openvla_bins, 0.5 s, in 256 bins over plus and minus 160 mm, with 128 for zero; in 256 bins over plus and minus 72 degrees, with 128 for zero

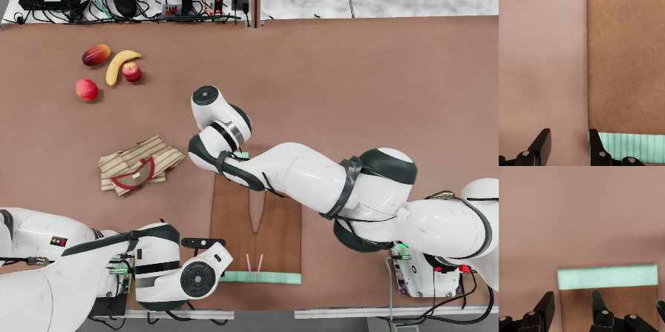R -105 -49 1079, 3 37 93, 100 6 -5, 40. L -150 327 938, -13 28 95, 99 7 12, 39. Camera 1036, -2 -36 -93

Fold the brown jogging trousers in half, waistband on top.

127 130 132 128 128 128 114 129 134 141 130 122 128 113
